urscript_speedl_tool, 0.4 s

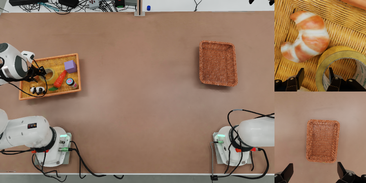R 539 555 614, -6 100 -2, 100 6 -5, 89. L -659 1000 454, -2 100 -1, 85 2 53, 54. Camera 1042, -1 94 34, 100 1 0

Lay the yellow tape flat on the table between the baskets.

speedl(in_tool([0.000, 0.000, 0.000, 0.00, 0.00, 0.00]), a=5) # right
rq_move(0) # right
speedl(in_tool([0.000, -0.002, 0.001, 0.00, 0.01, 0.01]), a=5) # left
rq_move(254) # left
